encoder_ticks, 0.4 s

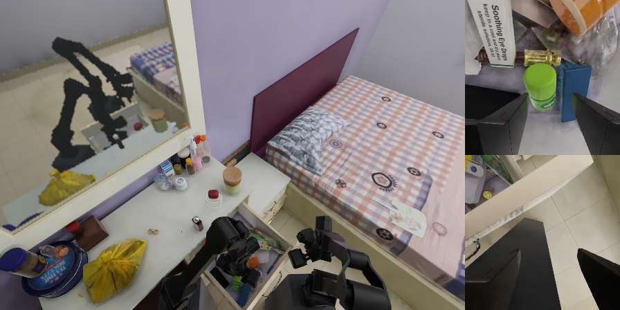R joints -16 74 15 -25 -3 -31, 141 -263 -51, 10 2 -100, 25 -97 1, 56. L joints -56 133 40 0 14 -25, 95 18 -176, -23 -8 -97, -49 -85 19, 42. Camera -97 46 885, 64 -1 -77, -2 -100 0
1864,2895,2215,1762,2018,1700,56,1412,3567,2499,2051,2202,1765,42

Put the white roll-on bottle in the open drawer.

1864,2895,2215,1762,2018,1700,56,1419,3511,2491,1997,2201,1774,43
